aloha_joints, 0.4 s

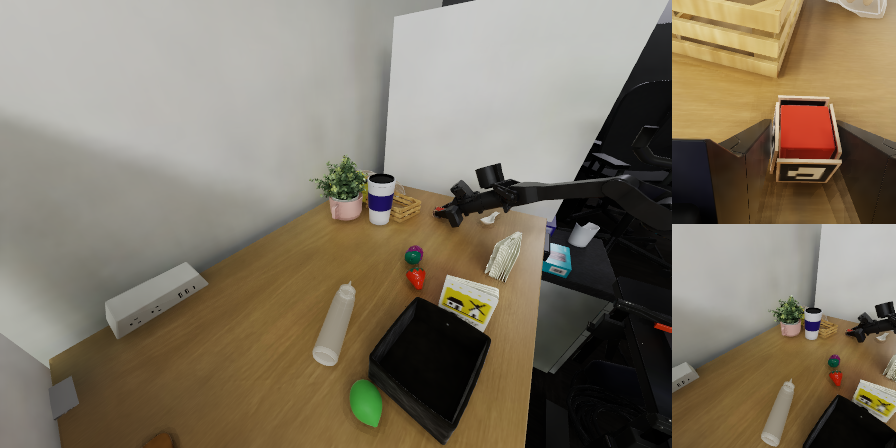R joints -26 159 133 -8 -20 -16, 656 -258 229, 85 -4 -53, -2 -100 4, 32. Camera 491 538 652, 54 -66 -53, -79 -61 -4
[-0.458, 2.781, 2.315, -0.132, -0.350, -0.280, 0.37]

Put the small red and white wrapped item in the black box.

[-0.459, 2.751, 2.283, -0.107, -0.352, -0.278, 0.28]
